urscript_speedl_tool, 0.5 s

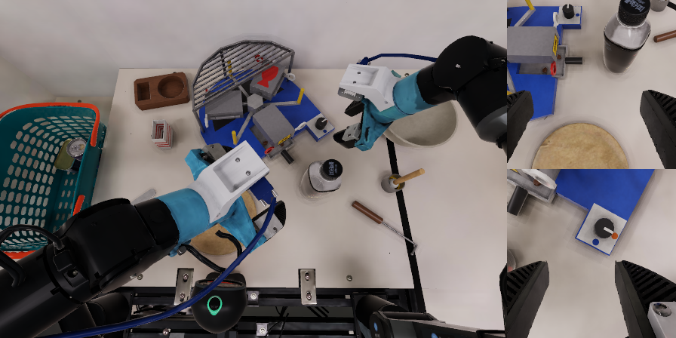R 206 471 252, -27 94 20, 45 -6 89, 56. L 7 398 99, 54 73 42, 59 3 -81, 93. Camera 588, 0 95 30, 100 0 0

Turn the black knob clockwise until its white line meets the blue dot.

speedl(in_tool([0.012, 0.041, 0.067, 0.06, 0.02, -0.29]), a=5) # right
rq_move(116) # right
speedl(in_tool([0.031, 0.048, 0.089, -0.08, 0.01, 0.05]), a=5) # left
rq_move(0) # left
